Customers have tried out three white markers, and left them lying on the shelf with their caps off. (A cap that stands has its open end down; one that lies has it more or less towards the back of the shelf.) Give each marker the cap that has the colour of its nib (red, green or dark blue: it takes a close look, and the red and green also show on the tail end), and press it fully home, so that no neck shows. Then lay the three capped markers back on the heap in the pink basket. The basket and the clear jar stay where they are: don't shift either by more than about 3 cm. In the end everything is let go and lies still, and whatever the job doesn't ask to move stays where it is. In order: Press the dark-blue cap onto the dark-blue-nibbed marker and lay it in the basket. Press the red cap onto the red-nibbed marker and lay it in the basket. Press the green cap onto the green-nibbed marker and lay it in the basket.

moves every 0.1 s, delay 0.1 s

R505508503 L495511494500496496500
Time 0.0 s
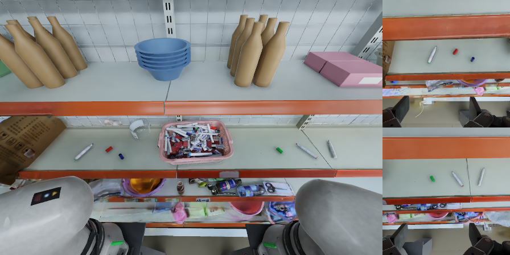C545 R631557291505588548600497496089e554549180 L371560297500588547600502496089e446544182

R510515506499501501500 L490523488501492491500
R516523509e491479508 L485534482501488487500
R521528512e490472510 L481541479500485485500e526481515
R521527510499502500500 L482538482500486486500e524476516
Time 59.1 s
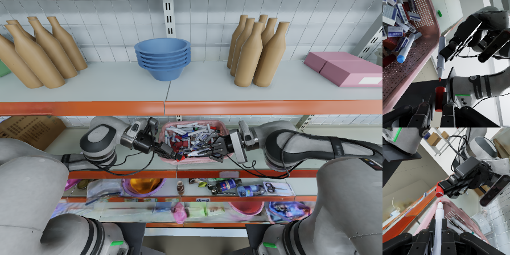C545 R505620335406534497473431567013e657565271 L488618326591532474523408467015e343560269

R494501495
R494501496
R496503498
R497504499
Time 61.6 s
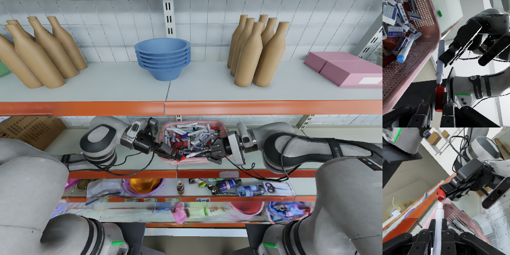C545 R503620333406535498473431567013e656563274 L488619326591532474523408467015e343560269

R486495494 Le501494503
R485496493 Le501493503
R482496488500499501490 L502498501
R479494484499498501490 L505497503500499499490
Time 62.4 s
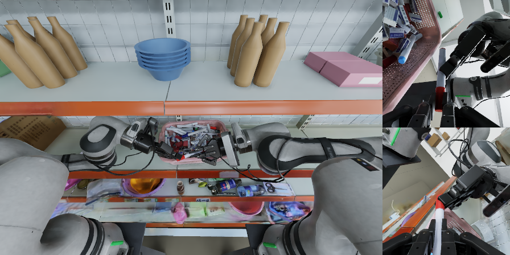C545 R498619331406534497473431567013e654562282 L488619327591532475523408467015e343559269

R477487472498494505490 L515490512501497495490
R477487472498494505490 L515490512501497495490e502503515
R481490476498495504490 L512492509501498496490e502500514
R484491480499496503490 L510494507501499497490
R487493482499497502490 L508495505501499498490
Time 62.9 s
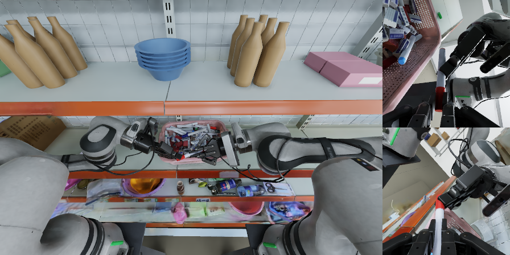C545 R498619331406534497473431567013e654562282 L488619327592531475523408467015e343559269

R489494485499497502490 L507496503500500499490
R491495487499498502490e499503504 L506497502
R493496489499499501490 L504498501
R495497491 L503498500500501500490
R497498493500500500490 L502499499
R498499494 L501500498
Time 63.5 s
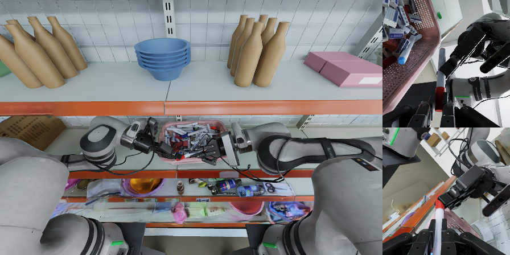C545 R498619331406534497473431567013e654562282 L488618327592531475522408468015e343559269

R498499494e500501500 L501500498
R498499494 L501500498
R498499494 L501500498
R498499495
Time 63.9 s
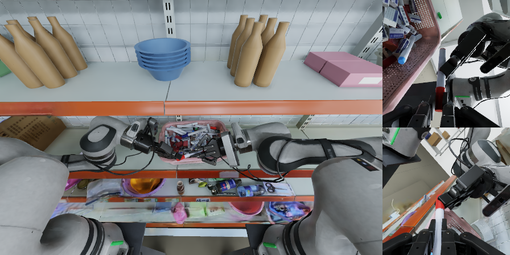C545 R498619331406535497472431567013e654562282 L488619327592531475522408468015e343558269

R498499495
R498499495
R498498496
R498498497 L501499501
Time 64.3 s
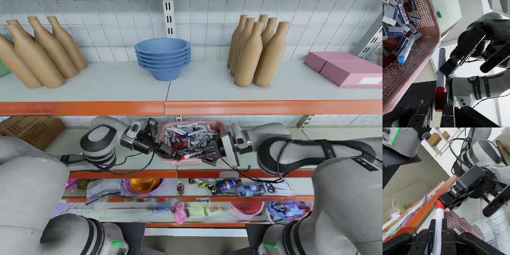C545 R498619330406535497472431567013e654562282 L488619326592531474522408468015e343557270

R498497497 L501498501
R498497497 L501498501
R498498497 L501499501
R498498497
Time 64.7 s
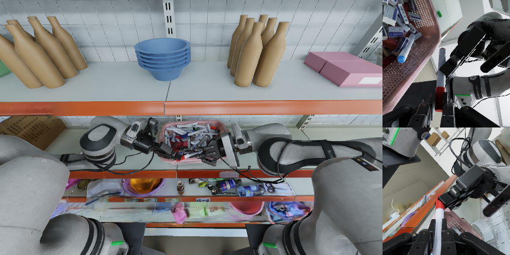C545 R498619330406534498473431567013e654562282 L488619326591532474522408467015e343556270

R498498497
R498498497
R498498497
R498498497
R498498497 L501499501500500500531
R498498497 L501499501500500500531
R498498497 L501499501500500500530
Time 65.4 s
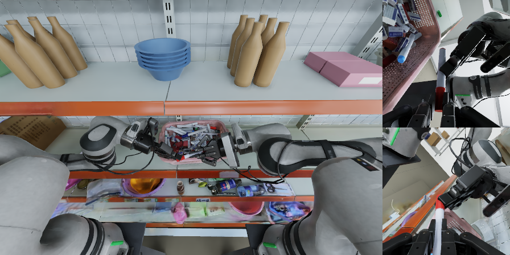C545 R497619329406534497473431567013e654562282 L488619326591532474522408467020e343556271

R501502504 L500500501500500500521
R504505509 L498500501500499500511
R504505510 L497500502
R504505509 L497500501
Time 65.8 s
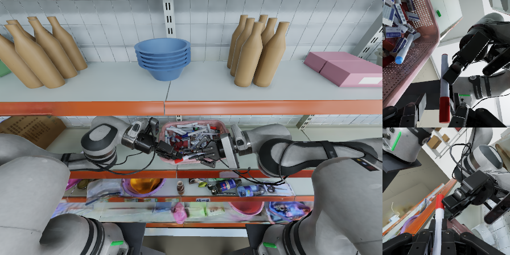C545 R496618327406533496473431567013e654562282 L489618326591532474522408466046e344556272

R503504507 L497500501
R502502504 L497500501
L498500500
hold
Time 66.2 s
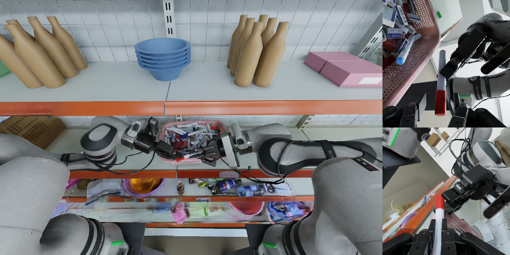C545 R497619330406534498473431567013e654562282 L489618327591532475523408467045e344556271

hold
L500500498
L492497499
L483494501
R497500505499504502490 L470491501
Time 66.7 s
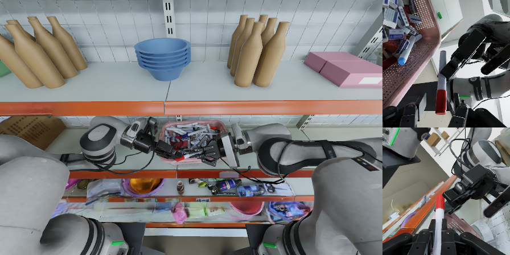C545 R497619330406534498473431567013e654562282 L488618327592532475523408467045e343556269

R496500511498509504490 L460488501499500498500
R495502522495515506490 L454487500
R494504529493519507490 L452487499500500496500
R496507537490520507490 L453487496500500495500
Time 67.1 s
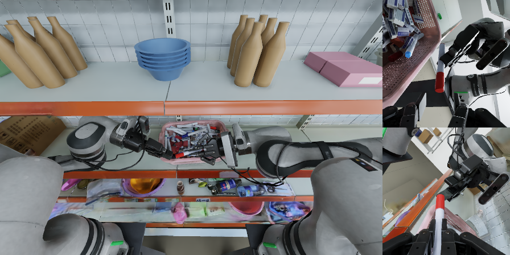C545 R497618334405531505482431570013e653563284 L478615327592531476522408468045e343556258

R498510544487520507490 L454488494500501495500
R503512549485518505490 L468491496501501496500
R507513552484516504490 L481494498501502498500
R508512547486513503490 L493497499
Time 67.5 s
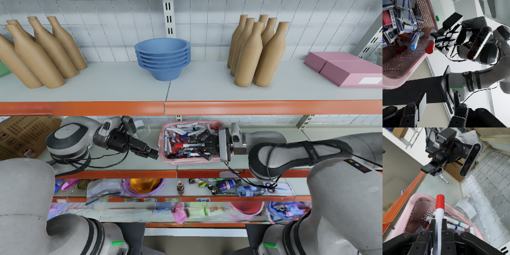C545 R496621345406527519499439579013e650565293 L466612326594527477519407469045e344555244

R509510545487511503490 L498498500501503499500
R508509541488509503490 L499499500501503499500
R507508536489507502490 L499499500501503499500
R505508530490505502490
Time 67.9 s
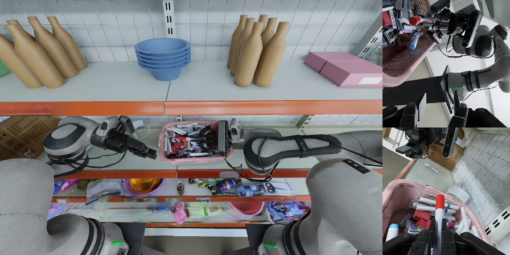C545 R499624357407528525508449586013e648567295 L465612325594526477518407469045e344555243

R503506525491504501490 L498501501
R502504518494503501490 L498502501
R501505514495502501490 L499502500
R501506511496502501490
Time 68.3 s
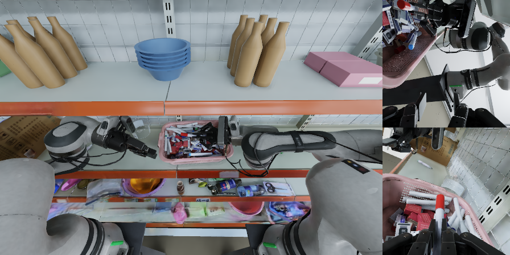C545 R501626364408529527512456589013e648568296 L465612326593526475517407468045e344555244

R501507510496502501490
R501508510496502501490
R501509509496501500490
R501509509497501500490
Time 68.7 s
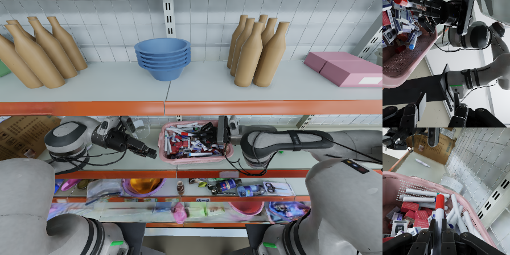C545 R501628366409529528513458590013e647570297 L464612326593526475517407468045e344555245

R501507507
R500505505
R500504503
R500503503
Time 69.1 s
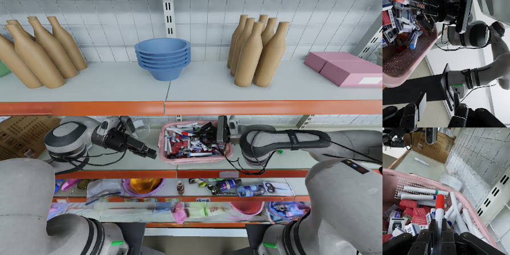C545 R501629367409530528514459590013e647570297 L464612326593526475518407468045e344554245

R501503502
R501503502
R501503502
R500502501
hold
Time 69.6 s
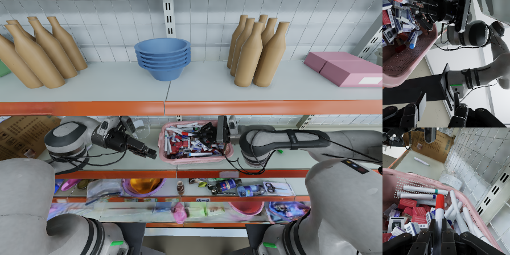C545 R501630368409530528514460590013e647571297 L465612325593526475517407468045e344554245

hold
hold
hold
hold
hold
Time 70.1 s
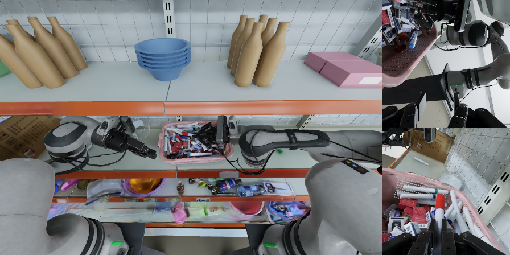C545 R501630368409530527514460591013e647571297 L464612325593526475517407468045e344554244

hold
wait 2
R501500500500500500515
R501500500500500500515
R501500500500500500515
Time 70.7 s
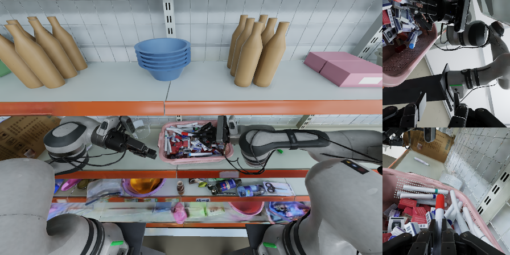C545 R501630368409530527514460591017e647571297 L464612325593526475517407468045e344554244

R501500500500500500506
hold
hold
hold
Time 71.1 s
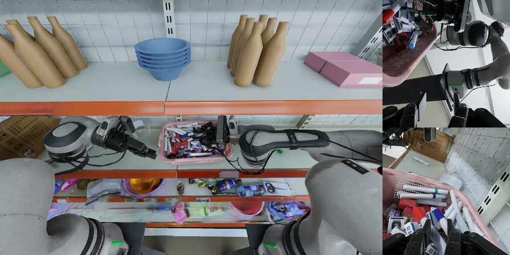C545 R501630368409530528514460591028e647571297 L464612325593526475517407468045e344554244

hold
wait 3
R513492496499500501500 L487506501503497502500
R525484491499501502500 L475512501506494504500
R526483492 L474512500506494504500
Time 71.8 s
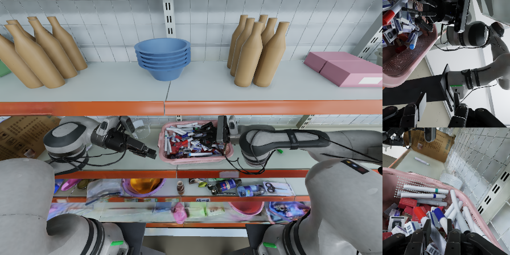C545 R502630368409530527514461591027e648571296 L464612326594526477518407467045e344554243

R533479485498503505500 L467516498508492506500
R535479480498504507500 L464519496509492508500
R538478476497505509500 L460521496510492509500
R542482476496507509500 L457522497511491509500
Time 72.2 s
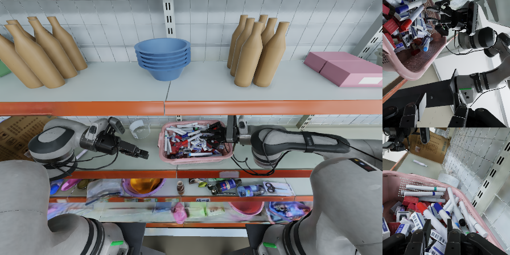C545 R512627365409529529518465592027e653571282 L454615327594531487524411462045e348551232

R544486477495508509500 L456522497511491510500
R545490479494509508500 L456521497511491510500
R544494482492510506500 L457520498511492510500e525495458
R544497485491510504500 L457519500511492510500e525497462
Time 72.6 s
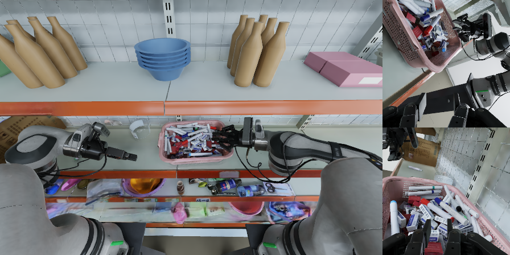C545 R524625361409525533527473592027e657573261 L443620327592538499534417456045e353548221

R544499486489510503500 L457518501511492510500
R545503486487509501504 L457517503511492510500
R547506485486509499500 L455516504510492511500
R548507485485509498500 L454516504510492511500
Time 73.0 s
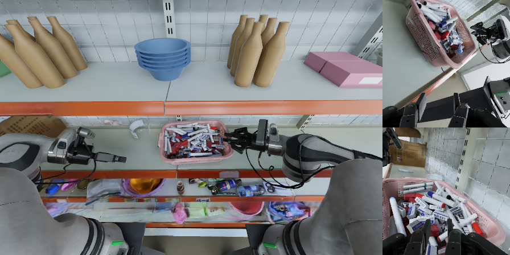C545 R540625359412524542539484591030e656571242 L428625328588546513546427450045e361547209

R548507485484508497500 L453515505510492512500
R548508485483508497500 L451513507510493512500
R548508485483508497500 L450512508510493512500e517507481
R547509484484509496508 L449511508510493512500e515509483
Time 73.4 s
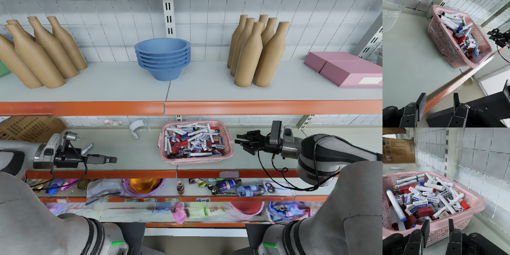C545 R555627358417530547548496588032e654564231 L416628330581552526557437447045e367547202

R547509484484509496508 L449509509510493512500
R547509484485509496505 L449507510510493512500
R547509483486510495500 L449506510510493512500
R547509483486510494500 L449505510510493511500
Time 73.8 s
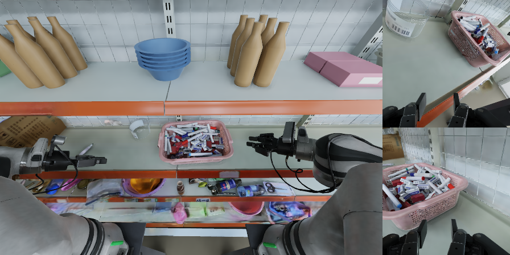C545 R568629357422537550555505583040e651556224 L403631332574557536566448447045e371547198

R547509482486510494500 L449504510511493511500
R546509481487510494505e480460481 L448503510511492511500
R547510480488511493505e479462482 L448503510511492510500
R547510480489511492500 L449504510512492510500e512529486
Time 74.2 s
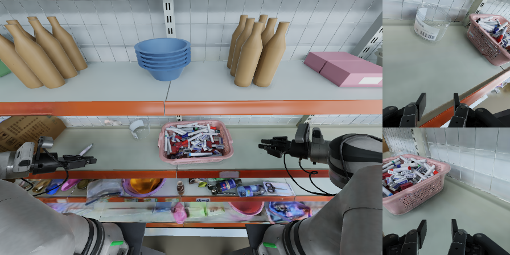C545 R585631354430546555566512574043e645546217 L388633334563561548577462448045e375548195

R547509479490511491500 L449505510512492510500e511531487
R547509478491512490500 L450505510512492510500
R546509478492512489500 L450504510512492509500
R546509478493513488500 L450505511512492509500
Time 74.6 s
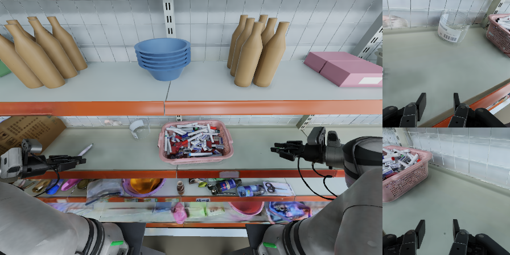C545 R600633350440554559575513565045e640539211 L373634335552562559584476451045e378551192

R544508480494513487500 L451506512512492509500
R539507481494512488500 L455506512511492508500
R530506484495510490500 L464505511509494507500e498521499
R523507490495508491500e492477506 L471505514508495506500e494518503
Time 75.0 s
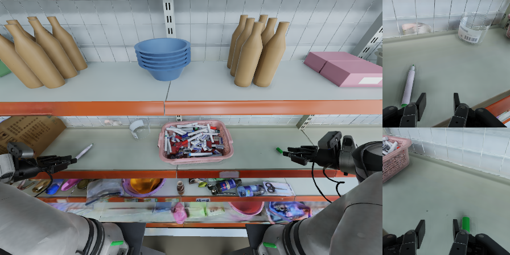C545 R614636345453561563583508555045e634532209 L360636337541560568589489456045e379556190

R518507495496507491500 L476507515507496505500
R515508498496506492500 L480508516505497504500
R512509499497506493500 L483509517504498503500
R509510500497505494500 L485508516504498503500e485511510
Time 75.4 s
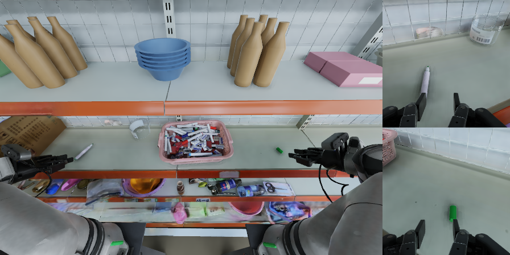C545 R620637344461565565587504548045e633528209 L355637339535558574591495460045e379558191

R507509500497504494500 L486507515504498503500e486509510
R506509500497503495500 L487507513503498503500
R507508500497503495500 L488507511502498502500
R508508500497503495500 L488507510502499502500
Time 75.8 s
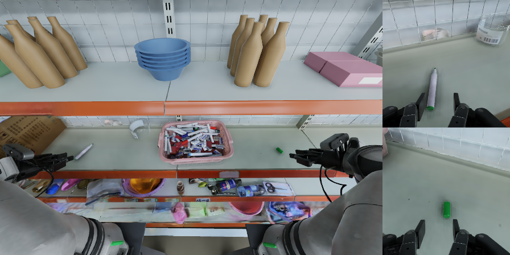C545 R622639345465567565589503545045e634527212 L352638342532556576592499462045e376559192

R507506500498503495500 L490506509
R505505500498502495500 L492505507
R504504499498501496500 L493504507e493504505
R502503499498500496500e502494508 L494503506e494504505
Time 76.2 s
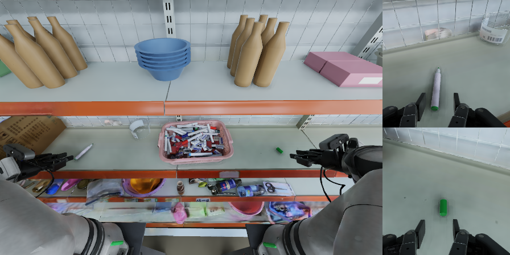C545 R624640345467568566590502543045e635526214 L350639343531556577593501462045e374559193

R502503499498500497500 L495503506
R502503499499501497500 L496503505
R503502500 L496502505
R502501500 L497501504
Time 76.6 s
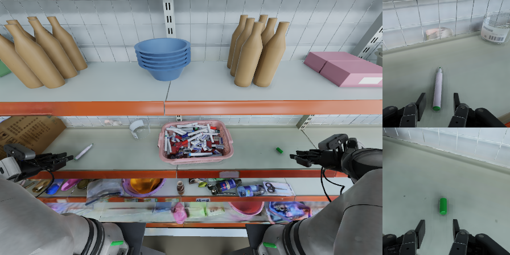C545 R624640345469569565590500543045e635525215 L350640344530556577593502462045e374560194

L498500503
hold
hold
hold
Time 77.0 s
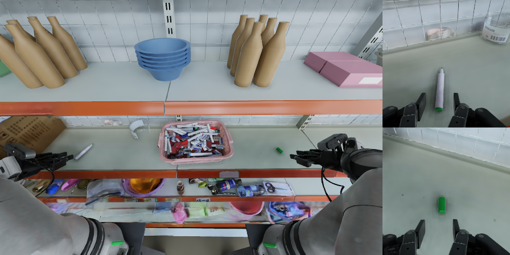C545 R624641345470570565591499543045e636524216 L349640345531556577593502462045e372560195

hold
hold
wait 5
R494505512 L504505510
R490511522 L508511521
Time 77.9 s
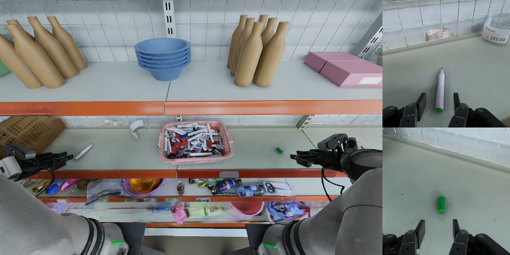C545 R625641345470570565591499542045e636524217 L349640345531555577593502462045e372561195

R489511522 L508511522
R489515525499498501500 L509515526
R494516523 L506517525
R498517521 L503518523
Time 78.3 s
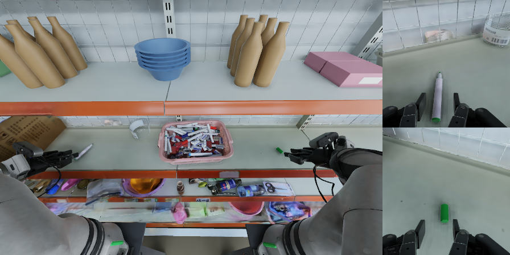C545 R620643350470569565590499543045e641525225 L352642350531554578592502462045e368562199

R498516520 L502517521e477501525
R499514518 L501514518e479499523
R500510514 L500510513
R501509512 L500509510
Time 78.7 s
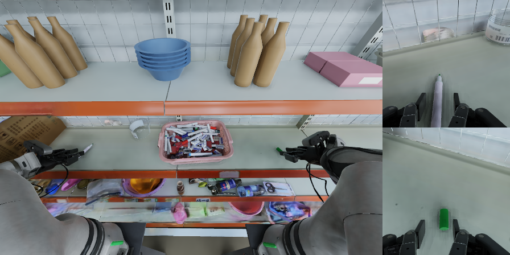C545 R618647354469570564590499544045e645526234 L353646355531554578592503461045e363563204

R502509511 L499509508
R501510511 L499509508
R501511512 L499510508
R500511512 L500510509
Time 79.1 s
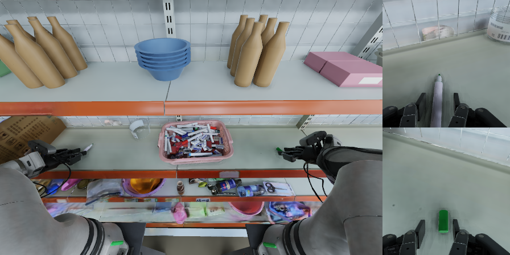C545 R618649355469570564590499544045e647527237 L354649357531554578592503461045e361563207

R501509511 L499508509
R502507510 L499505508
R503505508 L498503506e493496510
R503504507 L498502505e494495508
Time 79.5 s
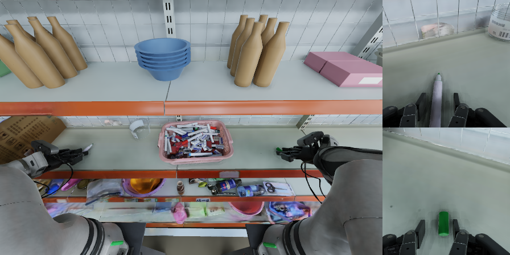C545 R617651357469570564590500544045e648528240 L354650358531555578592502461045e359564208

R503503506 L498502504
R503503506 L498502503
R502502506 L498501503
R501502505 L499501502
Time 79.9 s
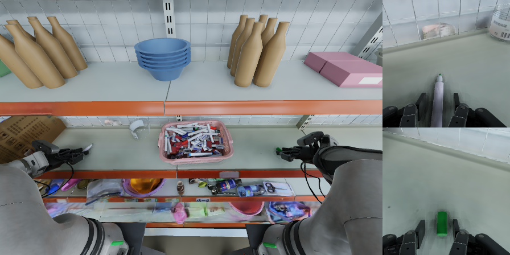C545 R618651357469570564590501543045e649529241 L354651359531554578592502462045e359564209

R501501503
hold
L499500497
L499500496
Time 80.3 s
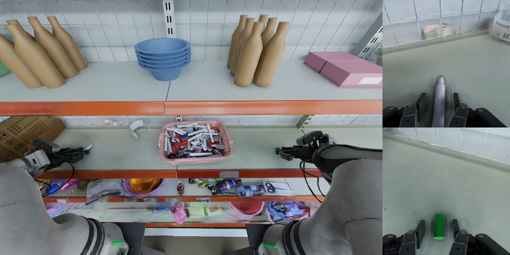C545 R618652359469570564590500543045e649530242 L354651360531555578593501462045e358564210

L500500497
L501499498
L502499499
L502499499
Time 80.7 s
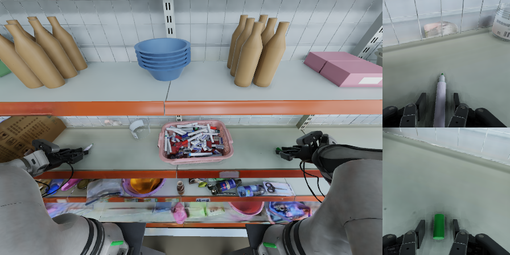C545 R618652359469570564590500543045e649530242 L353651359530556577593501463045e358563211

L502499499
L502499499
L502499499
L502499500
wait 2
R498499499
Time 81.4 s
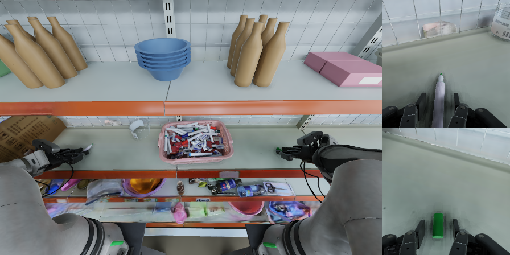C545 R619652358469570565590500543045e649530241 L354651359531556577593501462045e358562211

R498499499
R498499499
hold
hold
hold
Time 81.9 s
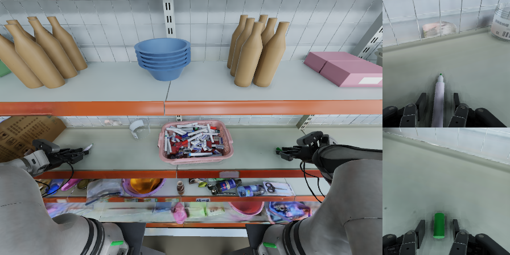C545 R618652358469570565590500543045e649530241 L354651359531556577593501462045e358562211

hold
R500499501500499499460 L500500500500500500460
R500499501500499499460 L500500500500500500460
R500499501500499500460 L500500500500500500460
R500500500500500500469 L499500500500500500469
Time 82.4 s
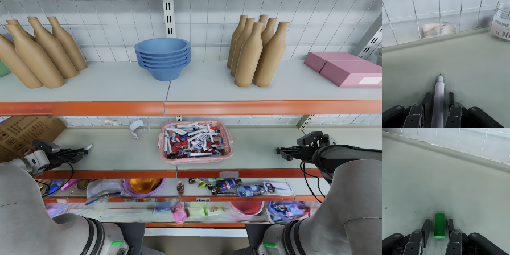C545 R618652358469570565590500543026e649530241 L354651359531556577593501462027e358562211

R500500500500500500478 L499500499500500500478
R500500500500500500484 L499500499500500500486
R500500500500500500484 L499500499500500500487
R500500500500500500484 L499500500500500500487
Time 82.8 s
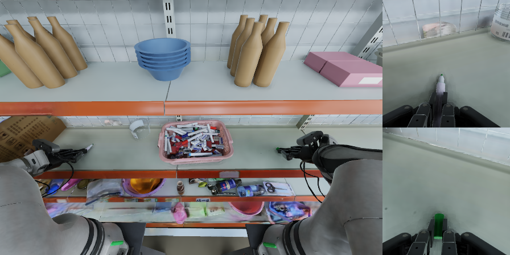C545 R618651358469570565590500543015e649530240 L354651359531556577593501462014e358562210

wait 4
R495489494499498503490 L508487497501503501490
R490477488499497505490 L517473493503506502490
R484473484499496509490 L530467492504510503490
R479474481499496511490 L540467490505514504490
R475478481499496513490 L546472490506516505490
